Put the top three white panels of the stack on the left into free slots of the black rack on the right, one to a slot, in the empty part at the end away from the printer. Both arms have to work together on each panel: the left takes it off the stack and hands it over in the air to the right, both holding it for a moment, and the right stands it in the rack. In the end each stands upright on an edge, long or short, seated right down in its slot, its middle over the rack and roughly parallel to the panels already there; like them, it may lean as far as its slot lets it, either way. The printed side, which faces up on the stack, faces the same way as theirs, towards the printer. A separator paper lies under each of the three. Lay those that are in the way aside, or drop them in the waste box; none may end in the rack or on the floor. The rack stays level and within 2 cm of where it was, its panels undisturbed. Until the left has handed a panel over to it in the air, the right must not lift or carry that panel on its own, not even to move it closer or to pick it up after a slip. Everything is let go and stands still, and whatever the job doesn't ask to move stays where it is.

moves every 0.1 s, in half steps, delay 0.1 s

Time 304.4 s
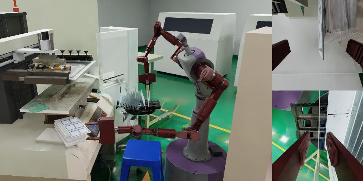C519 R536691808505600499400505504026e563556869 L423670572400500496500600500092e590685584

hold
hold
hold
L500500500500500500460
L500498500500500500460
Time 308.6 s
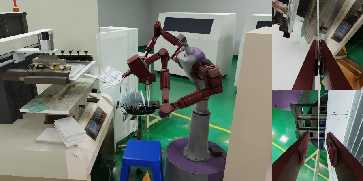C519 R531689806502600501400502501026e560554864 L477603634415553505551577538001e544642586

R298412411505478540500e446462418
R269374361504472550500e438456391
R271338307502468554500e437452365
R375400375500480530500e466472415
R397386344498478530500e471476406
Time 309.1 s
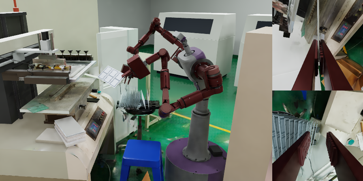C519 R478658772462592498410462479026e547545839 L477603634415553505551577538001e544642586

R372322246493468546500e462470355
R427378318492478529500e479480402
R463386313494480526500e487486397
R473336227488472533500e489486351
R497392315488480521500e497490406
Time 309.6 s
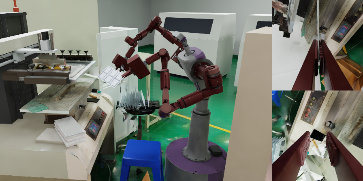C519 R459619712438575479433435464026e543541811 L477603634415553505551577538001e544642586

R522412333491482517500e504496410
R538384282487476519500e509500378
R560390282485476515500e515504381
R559430344489484509500e515506409
R538464411494490506500e512504449
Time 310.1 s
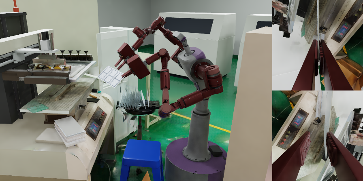C519 R471596665434563460450423461026e544540785 L477603634415553505551577538001e544642586

R514488467e505502480
R502498494
hold
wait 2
R479518486e489518483
R440554464e471554454
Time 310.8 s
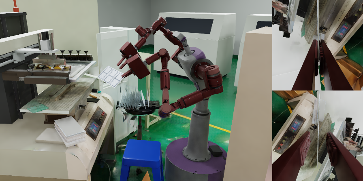C519 R470594660433562458451422462026e544542778 L477603634415553505551577538001e544642586

R435564461e470560450
R473542478e486532473
R498510494
hold
hold
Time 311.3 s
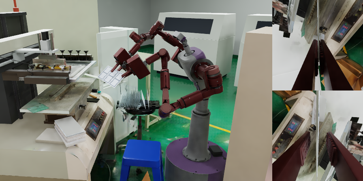C519 R462604655434563459451422461026e540549772 L477603634415553505551577538001e544642586

hold
hold
R500500500500500500474
R500500500500500500474
R500500500500500500495
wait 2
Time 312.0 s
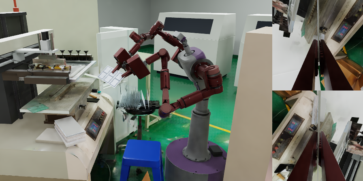C519 R462604656434563459451422461002e540549772 L477603634415553505550577539001e544642586

hold
L500500500500500500540
L500500500500500498540
L500500500500500498540
L500498500500500500540
L500500500500500500537
L500500500500500500516
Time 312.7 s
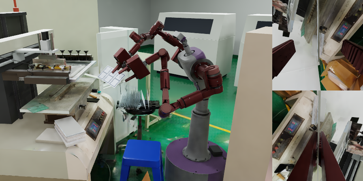C519 R462604656434563459451422461002e540549772 L477603634416553505551577539088e544642586

hold
hold
hold
R495502514502502500499e499496508
R484508551504506498499e498488530
R475518600508510497499e496476560
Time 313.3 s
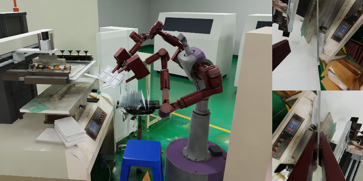C519 R461604659434563460450423461002e541548777 L477603634416554505551577539091e544642586

R467530654513514493499e498468588
R470542700517520487499e504464613
R481556743517526483499e512462635
R502572775516530477499e525464652
R537592791516532471499e539472661
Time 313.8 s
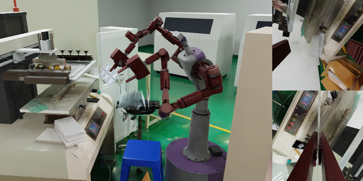C519 R455618716437576484433437461002e544540806 L477603634416554505551577539091e544642586

R573602802513536465499e554482670
R618614789509538461499e568496669
R662620756503536456499e578510664
R691620716499532454499e583522652
R708612669495530454499e587534635
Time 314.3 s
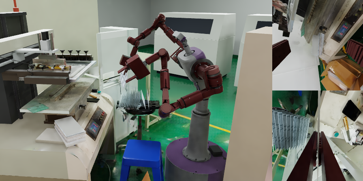C519 R491649788469595506406471484002e560539847 L477603634416554505551577539091e544642586

R714598622491526453499e582540616
R697578578489520459499e575544596
R671560546488514467499e563540575
R629538521490510475499e548534552
R574520507495506486499e524522528
